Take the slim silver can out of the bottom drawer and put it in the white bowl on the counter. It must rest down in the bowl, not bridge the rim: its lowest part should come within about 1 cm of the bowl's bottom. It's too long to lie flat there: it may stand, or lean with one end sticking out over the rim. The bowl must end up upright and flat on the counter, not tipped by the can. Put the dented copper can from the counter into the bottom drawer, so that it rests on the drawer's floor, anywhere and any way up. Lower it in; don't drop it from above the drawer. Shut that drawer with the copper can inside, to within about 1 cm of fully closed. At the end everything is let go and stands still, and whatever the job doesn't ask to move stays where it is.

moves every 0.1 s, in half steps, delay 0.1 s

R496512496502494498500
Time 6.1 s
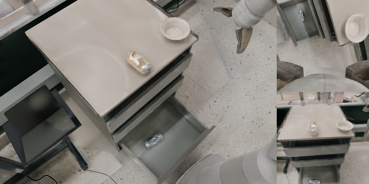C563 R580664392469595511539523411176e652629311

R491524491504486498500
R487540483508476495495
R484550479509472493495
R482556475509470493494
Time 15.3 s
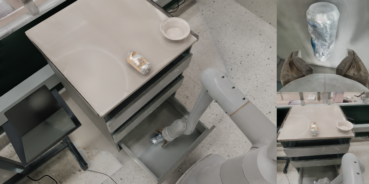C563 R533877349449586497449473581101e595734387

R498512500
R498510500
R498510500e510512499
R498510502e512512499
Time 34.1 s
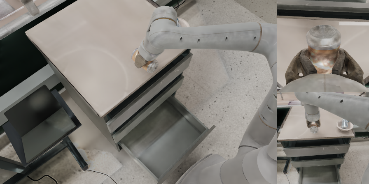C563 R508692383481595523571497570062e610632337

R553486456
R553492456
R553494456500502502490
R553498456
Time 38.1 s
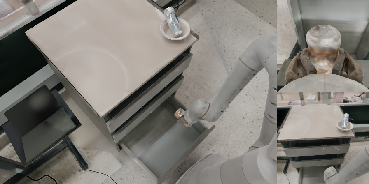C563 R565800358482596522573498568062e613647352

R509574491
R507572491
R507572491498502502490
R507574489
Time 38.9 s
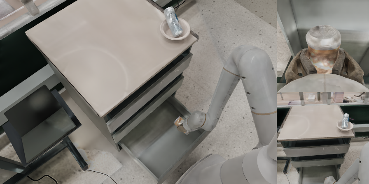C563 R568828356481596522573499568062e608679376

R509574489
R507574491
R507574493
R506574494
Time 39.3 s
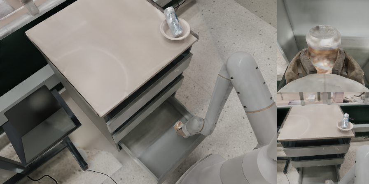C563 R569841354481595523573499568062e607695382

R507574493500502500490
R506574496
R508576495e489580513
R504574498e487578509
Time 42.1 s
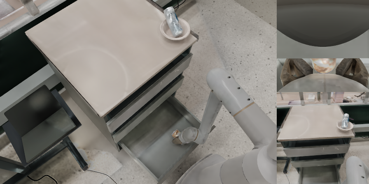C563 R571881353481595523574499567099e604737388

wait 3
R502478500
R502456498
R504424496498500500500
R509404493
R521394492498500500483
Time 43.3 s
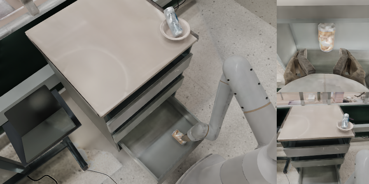C563 R581850347484597520574499567070e611707385

R550456470498500500485
R551474464498500498481
R555482463500500498487
R555492459498500498482e550514496
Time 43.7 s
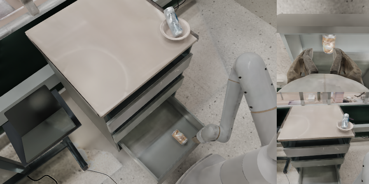C563 R591842341485597518573499568047e618699383

R555498458498502500487e552524498
R555512456498502498480
R550524454496500498485
R537544465496500500492
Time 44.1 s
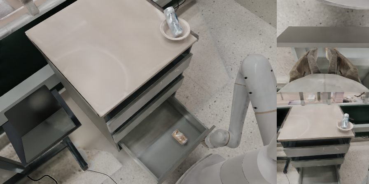C563 R603842333486597518574498568019e627705382

R530558476
R515568487
R506572494
R494562504
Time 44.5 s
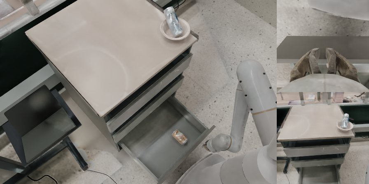C563 R607852330485597518573499568015e630718384

R485550513500500500500
R472528526504500504500e502520500
R470512530504500506500e506504500
R463502539507500507500
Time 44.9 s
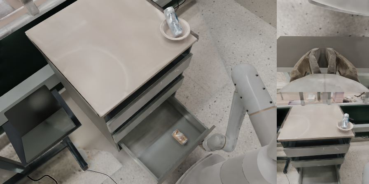C563 R603862334484597519573499568015e629727385

R452498554511500507500
R443496565511500509500
R443496563511500509500
R447496560511500509500
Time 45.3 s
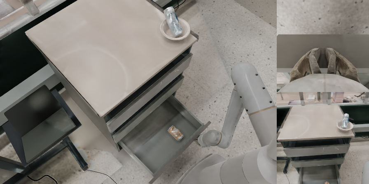C563 R595862343480595523574499567015e628725386

R446498558511500509500
R446498558511500509500
R446496558511500509500
R446496558509500507500
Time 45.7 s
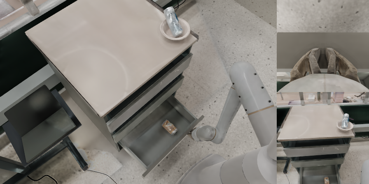C563 R586862353475593529574499567015e626724386

R446496558509500507500
R447496560511500509500e494498500
R447496560511500509500
R448496558511500509500
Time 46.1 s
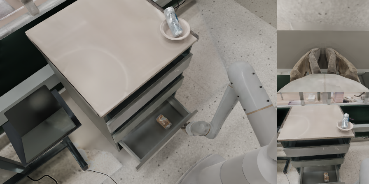C563 R575862365470589534574499567015e623722387

R448496556511500507500
R450498554509500507500
R448498554509500509500
R448498554509500509500
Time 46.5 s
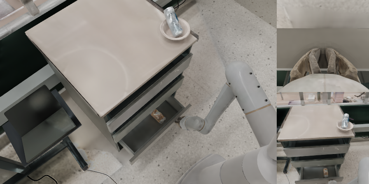C563 R566862376466585540574499567015e621723387

R448498554509500507500
R450498554511500507500
R452498552511500507500
R468498533506500506500
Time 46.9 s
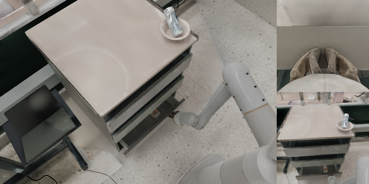C563 R557862386462581544574498567015e618724387

R474498526
R476502524502500504500
R474500526504500504500e496510500
R478498524
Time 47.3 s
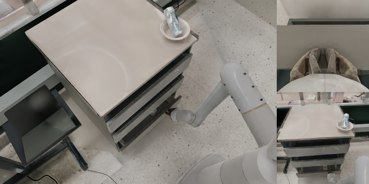C563 R552862392459579546574498567015e616725388

R485498513502500502500
R487500511
R487500511502500502500
R487500511
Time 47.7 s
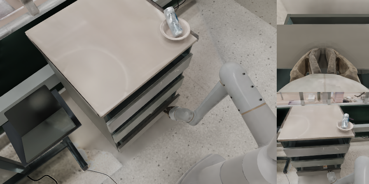C563 R548862396459578548574498567015e615726388

R489500509
R489498509502500502500
R491498509
R489500509
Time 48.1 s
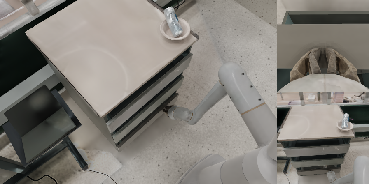C563 R547862397458577548574498567015e614726388

R491500509
R494500504
hold
hold
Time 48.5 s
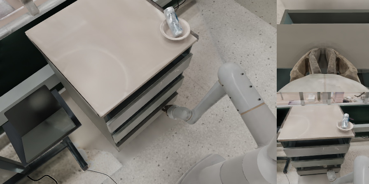C563 R546862398458577549574498567015e614726388

hold
R509494487500500502531
R522486474500500502531
R535476461500500500540
R537464459500500500540
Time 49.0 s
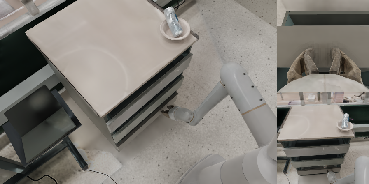C563 R549860395458576549574498567049e617725387

R535450461500500502540
R535440465500500500540
R526448474500500500540
R517460483500500502540
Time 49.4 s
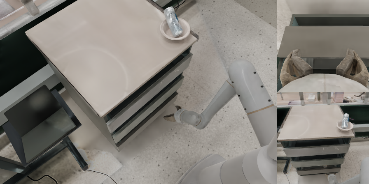C563 R555850387457576549574498567111e623719386

R511480489498502500540
R506494498500502500540
R500498498500500500525
R502500496498500500510
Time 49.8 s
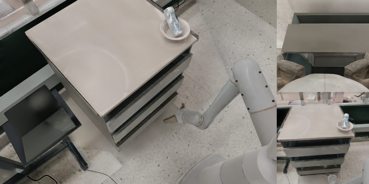C563 R557846386457576550574498567169e625715385

R502502496
hold
hold
hold
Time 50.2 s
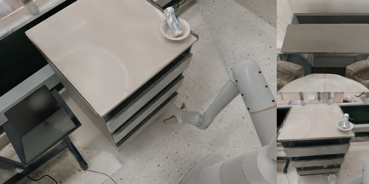C563 R557847386457576549574498567175e625715385

hold
hold
hold
hold
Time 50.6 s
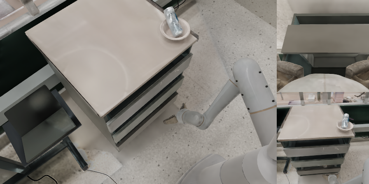C563 R557847386457576549574499567175e625715385

hold
hold
hold
hold
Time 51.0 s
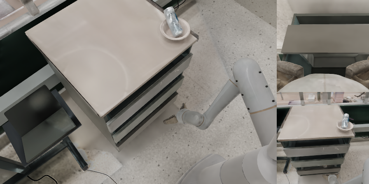C563 R557847386457576549574499567175e625715385

hold
hold
hold
hold
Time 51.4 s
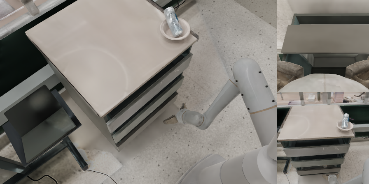C563 R557847386457576549574499567175e625715385

done
